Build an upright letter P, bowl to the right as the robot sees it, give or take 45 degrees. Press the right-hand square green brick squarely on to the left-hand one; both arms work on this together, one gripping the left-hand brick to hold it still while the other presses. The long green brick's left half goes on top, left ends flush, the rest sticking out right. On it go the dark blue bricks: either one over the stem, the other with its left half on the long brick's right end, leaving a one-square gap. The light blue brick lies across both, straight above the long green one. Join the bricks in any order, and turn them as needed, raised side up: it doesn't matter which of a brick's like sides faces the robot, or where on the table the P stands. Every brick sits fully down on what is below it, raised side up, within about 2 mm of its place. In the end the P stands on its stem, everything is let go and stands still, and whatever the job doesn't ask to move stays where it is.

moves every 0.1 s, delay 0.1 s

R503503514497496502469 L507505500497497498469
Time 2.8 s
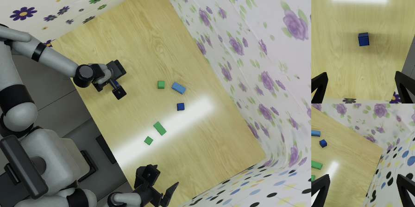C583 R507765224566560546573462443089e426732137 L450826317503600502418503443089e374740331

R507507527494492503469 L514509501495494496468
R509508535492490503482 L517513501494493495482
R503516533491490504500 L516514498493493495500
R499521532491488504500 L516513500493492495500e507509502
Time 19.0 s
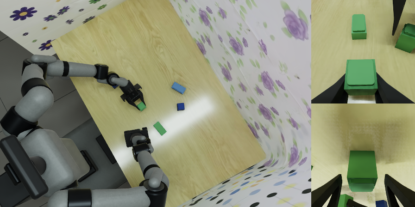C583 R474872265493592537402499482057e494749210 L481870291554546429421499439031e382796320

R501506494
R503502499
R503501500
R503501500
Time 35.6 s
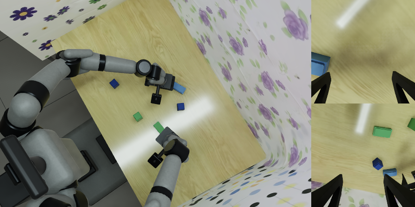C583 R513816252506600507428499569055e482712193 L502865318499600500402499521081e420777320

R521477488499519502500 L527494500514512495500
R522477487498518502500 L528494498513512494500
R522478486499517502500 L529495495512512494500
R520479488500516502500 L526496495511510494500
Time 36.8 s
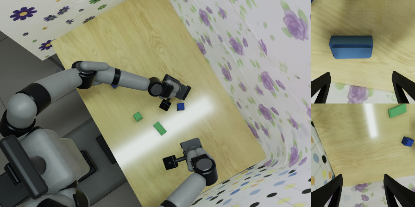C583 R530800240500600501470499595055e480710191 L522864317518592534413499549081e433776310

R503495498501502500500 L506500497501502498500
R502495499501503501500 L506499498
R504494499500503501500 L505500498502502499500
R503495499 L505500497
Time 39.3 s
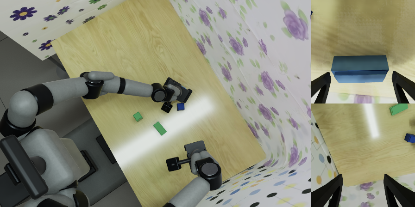C583 R533797238499600500474499597055e480710191 L525875316521590537414499551081e438780301

L500503497
L501501498
hold
hold
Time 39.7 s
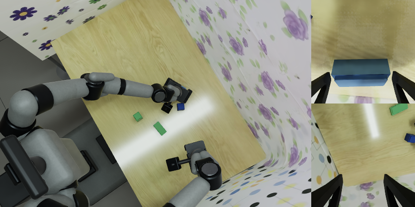C583 R533797238499600500474499597055e480710191 L525875316521590537414500551081e439781300

hold
hold
hold
L500501500500500500469
L500502500500500500470
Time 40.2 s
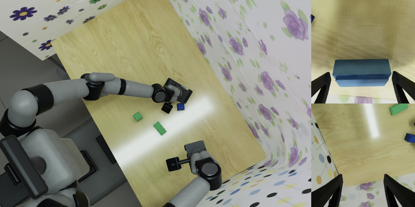C583 R533797238499600500474499597055e480710191 L525875316521591537414500551075e439781300

L499501500500500500483
L498502500500499501488
L499497500500499501488
L498493500500500501488
L486486500500502500490
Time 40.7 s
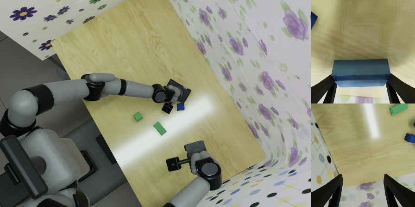C583 R533797238499600500474499597055e480710191 L526875315522591536414500551063e438780301

L472482506501503500490
L465484515502502501490
L462488519502503502490
L462490513502504501490
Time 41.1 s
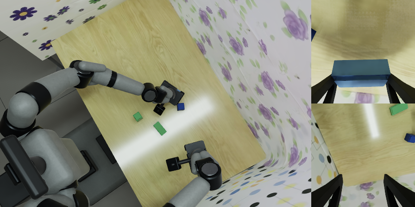C583 R533797238499600500474499597055e480710191 L516870313525591533418501557063e428778313

L462490509501505501490
L462491509501505501490
L463491510501505500490
L464492508500506500490
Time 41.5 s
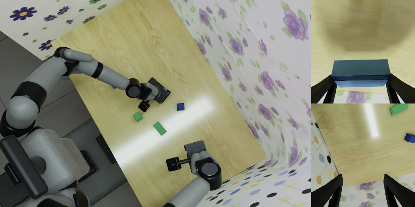C583 R533797238499600500474499597055e480710191 L501867314526591532424500565063e416772323

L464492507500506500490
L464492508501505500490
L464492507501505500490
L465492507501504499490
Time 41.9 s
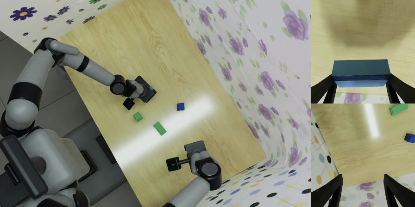C583 R533797238499600500474499597055e480710191 L486865315528592528430500571063e405765328

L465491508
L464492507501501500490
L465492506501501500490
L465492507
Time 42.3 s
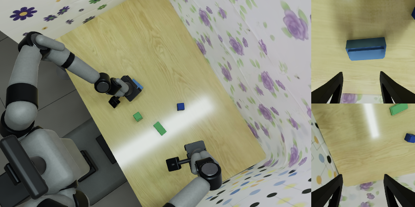C583 R533797238499600500474499597055e480710191 L472862316529592527433500574049e395758331

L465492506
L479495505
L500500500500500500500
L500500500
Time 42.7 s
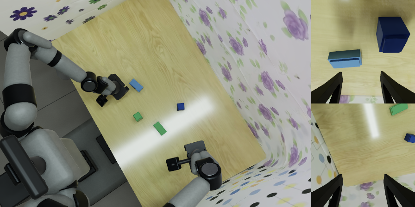C583 R533797238499600500474499597055e480710191 L460861317529592527433499574050e387753331

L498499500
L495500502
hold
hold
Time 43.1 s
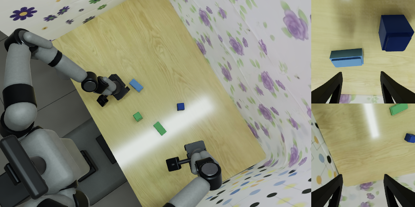C583 R533797238499600500474499597055e480710191 L461861317529592527433500574050e387753331

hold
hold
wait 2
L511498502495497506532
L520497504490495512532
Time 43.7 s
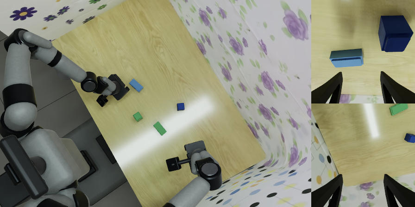C583 R533797238499600500474499597055e480710191 L460862316528593525433500574057e388753331

L522494507493497508518
L516497503493497507500
L509503499490496511500
L513501503492496509500
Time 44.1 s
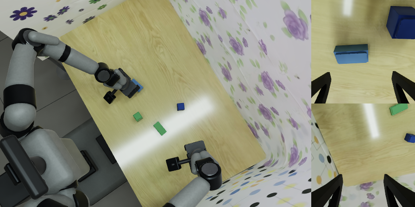C583 R533797238499600500474499597055e480710191 L467860319515598515429500570081e394754332

L512502500494498507500
L507506499495498506500
L505506499495498505500
L503506498496499505500
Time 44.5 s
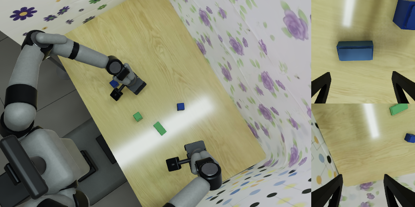C583 R533797238499600500474499597055e480710191 L471861320506600507426500568081e400756331

L503505499497498504500
L505504498496498504500
L503504498496499504500
L503503499497499503500
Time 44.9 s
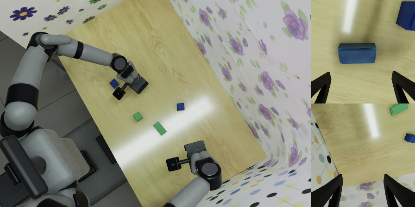C583 R533797238499600500474499597055e480710191 L473863320502600502425500566081e403759330

L502502498498499502500
L501501498
L500501498
hold
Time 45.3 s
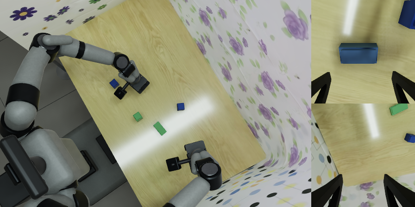C583 R533797238499600500474499597055e480710191 L473863320500600500425500566081e404760330

hold
hold
hold
hold
hold
